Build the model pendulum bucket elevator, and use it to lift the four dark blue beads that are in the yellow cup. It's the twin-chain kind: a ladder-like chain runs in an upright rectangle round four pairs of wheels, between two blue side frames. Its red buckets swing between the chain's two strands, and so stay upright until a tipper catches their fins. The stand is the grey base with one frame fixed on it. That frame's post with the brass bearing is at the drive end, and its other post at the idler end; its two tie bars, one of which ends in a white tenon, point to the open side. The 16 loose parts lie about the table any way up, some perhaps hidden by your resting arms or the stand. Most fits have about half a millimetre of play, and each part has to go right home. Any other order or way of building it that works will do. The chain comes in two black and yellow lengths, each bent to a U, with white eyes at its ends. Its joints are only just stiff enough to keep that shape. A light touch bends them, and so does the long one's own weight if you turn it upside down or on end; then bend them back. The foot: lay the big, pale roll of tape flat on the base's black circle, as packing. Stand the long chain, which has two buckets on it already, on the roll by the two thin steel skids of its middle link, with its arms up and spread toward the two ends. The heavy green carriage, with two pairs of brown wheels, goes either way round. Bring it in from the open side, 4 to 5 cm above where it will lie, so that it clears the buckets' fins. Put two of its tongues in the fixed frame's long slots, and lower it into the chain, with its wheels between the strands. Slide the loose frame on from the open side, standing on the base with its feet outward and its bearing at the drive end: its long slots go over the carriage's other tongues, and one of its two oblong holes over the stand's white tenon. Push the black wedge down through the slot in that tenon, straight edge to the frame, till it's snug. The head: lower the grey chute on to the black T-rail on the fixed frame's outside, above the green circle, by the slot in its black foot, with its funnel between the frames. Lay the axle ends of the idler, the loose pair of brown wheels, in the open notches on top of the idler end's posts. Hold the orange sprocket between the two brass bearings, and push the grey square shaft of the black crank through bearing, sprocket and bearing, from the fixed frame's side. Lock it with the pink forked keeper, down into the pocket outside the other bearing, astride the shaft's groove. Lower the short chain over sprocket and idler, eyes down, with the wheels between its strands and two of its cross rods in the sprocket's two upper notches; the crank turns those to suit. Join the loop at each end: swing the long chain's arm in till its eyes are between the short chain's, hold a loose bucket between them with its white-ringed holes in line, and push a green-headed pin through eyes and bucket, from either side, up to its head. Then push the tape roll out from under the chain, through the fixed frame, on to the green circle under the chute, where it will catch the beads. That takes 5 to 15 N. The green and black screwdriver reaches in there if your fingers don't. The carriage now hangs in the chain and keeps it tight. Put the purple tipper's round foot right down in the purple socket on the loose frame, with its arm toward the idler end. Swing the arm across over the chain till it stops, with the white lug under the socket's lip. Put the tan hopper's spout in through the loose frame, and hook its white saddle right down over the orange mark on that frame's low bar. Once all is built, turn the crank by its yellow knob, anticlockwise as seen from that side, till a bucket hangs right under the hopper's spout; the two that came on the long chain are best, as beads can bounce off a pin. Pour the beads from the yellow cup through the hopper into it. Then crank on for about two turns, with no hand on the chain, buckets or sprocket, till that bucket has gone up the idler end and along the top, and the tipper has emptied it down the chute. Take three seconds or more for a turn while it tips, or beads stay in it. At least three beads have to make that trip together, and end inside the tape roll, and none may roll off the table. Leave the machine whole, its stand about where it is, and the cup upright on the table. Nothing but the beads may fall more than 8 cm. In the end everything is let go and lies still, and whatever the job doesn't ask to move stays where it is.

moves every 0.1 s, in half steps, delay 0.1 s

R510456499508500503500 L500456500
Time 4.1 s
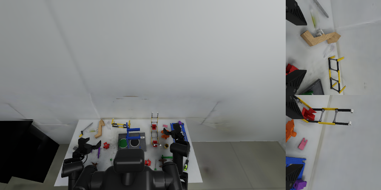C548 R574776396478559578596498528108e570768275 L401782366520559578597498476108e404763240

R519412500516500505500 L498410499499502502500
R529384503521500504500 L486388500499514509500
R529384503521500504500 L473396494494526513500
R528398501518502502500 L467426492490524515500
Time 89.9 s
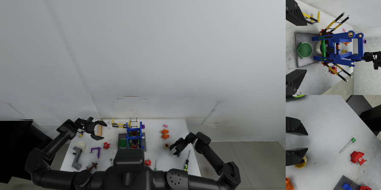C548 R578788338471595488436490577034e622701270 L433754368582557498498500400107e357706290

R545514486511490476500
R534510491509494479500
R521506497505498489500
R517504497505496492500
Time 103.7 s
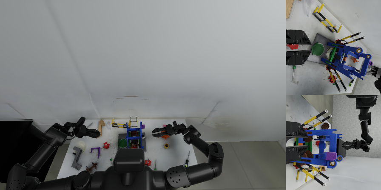C548 R531754366405530488487500599020e619702298 L417745359567572517541483410015e355699268

R541494529506500480500 L473498482501478503500
R556506527503498471500 L460506476499468504500
R540494526505498482500 L467506481499478504500
R540494526505498482500 L473506480501480503500
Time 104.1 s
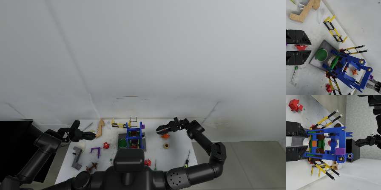C548 R541754371412545488486500599020e619700298 L410745356561574528558484420015e356697256

R556506527503496471500 L462510475502468501500
R540496526504498479500 L470508480501476503500
R510492514503500495500 L473510480501478503500e517514452
L462512475502468501500e527516437
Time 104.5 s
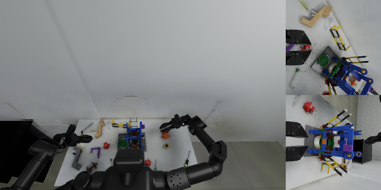C548 R549755375419557487484500599020e618698300 L403747352553575539571485431015e360697245

L449514469502460501500
L452514468501462503500
L454514468502462504500
L454516468502462504500
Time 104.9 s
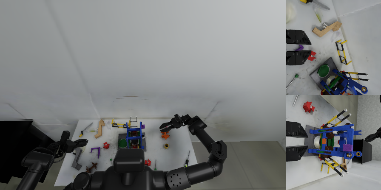C548 R549754376419557487484500599020e618698300 L393750346539575553587488453015e367699231

L459520468501462503500
L465522470501462503500
L477526470501462503500
L484530473501462503500
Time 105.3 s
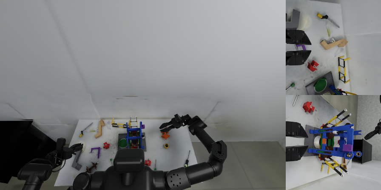C548 R549754376419557487484500599020e618698300 L384754340521576562597491479015e376702219

L493534474501464503500e551534459
L498536474502464501500e551538462
L502538475502464501500
L504536476502462501500
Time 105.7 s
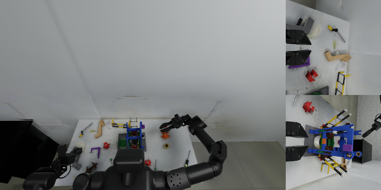C548 R549754376419557487484500599020e618698300 L381761335500576565600494507015e387707211

L504536476502462501500
L504538476502464501500
L505538477502464501500
L505538477503462502500
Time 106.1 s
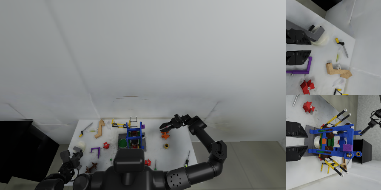C548 R549754376419557487484500599020e618698300 L379767330482575564595496531015e397712205

L507538478503462502500
L509538479503464499500
L509538479503464499500e553534496
L506538480503462499500e549528499
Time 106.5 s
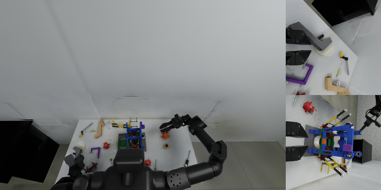C548 R549754376419557487484500599020e618698300 L377776324460573555581500559015e412723203

L513542477501462498500
L512540479503462499500
L511536483506466499500e538532508
L510534485504472498500e510518507
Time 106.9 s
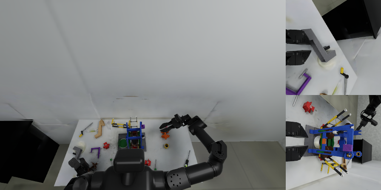C548 R549754376419557487484500599020e618698300 L377782319445571544564501577015e422731203

L510532485499478497500
L508518496499488497500
L504512498503490499500e481504504
L500512493502488501500e470500502
